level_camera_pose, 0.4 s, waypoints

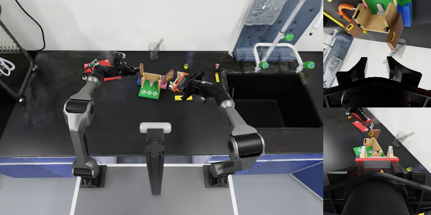R 122 782 590, -54 57 62, 58 -28 76, 58. L -137 851 736, 66 51 55, -75 38 54, 38. Camera 1038, 2 87 50, 100 -2 0
R530695398446557562558472576058 L466713434566551555425538554038

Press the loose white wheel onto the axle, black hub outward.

R526695397444559558543461581017 L452717441556555562418529549038
